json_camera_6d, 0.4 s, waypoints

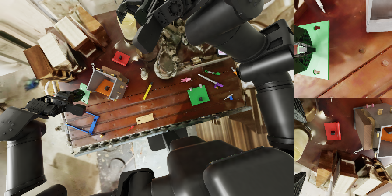R -69 -261 394, -58 -16 80, -70 -41 -59, 95. L -428 -28 633, -2 -27 96, -37 90 24, 10. Camera 700, -1 0 -100
{"right": {"position": [-0.069, -0.261, 0.394], "rotation": [-0.428, 0.895, -0.125, -0.695, -0.415, -0.587], "gripper": 0.095}, "left": {"position": [-0.428, -0.028, 0.633], "rotation": [0.929, 0.350, 0.119, -0.369, 0.897, 0.243], "gripper": 0.010}}

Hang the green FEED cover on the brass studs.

{"right": {"position": [-0.069, -0.261, 0.394], "rotation": [-0.428, 0.895, -0.124, -0.696, -0.414, -0.587], "gripper": 0.095}, "left": {"position": [-0.386, -0.007, 0.586], "rotation": [0.975, 0.049, -0.217, 0.040, 0.920, 0.390], "gripper": 0.000}}
